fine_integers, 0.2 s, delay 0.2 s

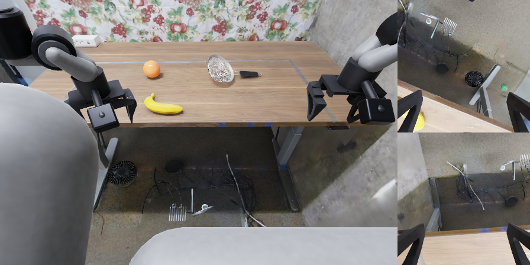R 411 -247 178, 1 1 -100, 8 100 1, 89. L 400 271 165, 0 0 -100, -47 88 0, 89. Base. Camera 64 60 485, 69 1 -72, 0 -100 -1
41068,-24732,17786,1231,31311,87,8884,39985,27066,16483,-7689,30456,-22,8939,0,0,0

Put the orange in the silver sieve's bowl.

41066,-24739,17782,1230,31309,93,8884,39983,27086,16487,-7702,30448,-18,8939,1991,195,18
